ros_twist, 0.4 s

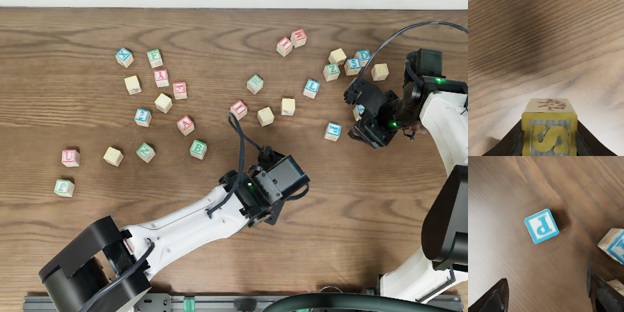R 379 -252 101, 21 30 -93, 78 -62 -3, 53. L 226 -30 84, 29 -14 -95, -42 -91 0, 30. Camera 24 36 911, 33 -2 -94, 0 -100 2

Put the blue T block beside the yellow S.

right_twist: {linear: {x: 0.053, y: -0.022, z: -0.003}, angular: {x: 0.00, y: -0.02, z: -0.53}}
right_gripper: {position: 0.052}
left_twist: {linear: {x: 0.032, y: 0.074, z: 0.000}, angular: {x: 0.04, y: -0.03, z: -0.71}}
left_gripper: {position: 0.023}
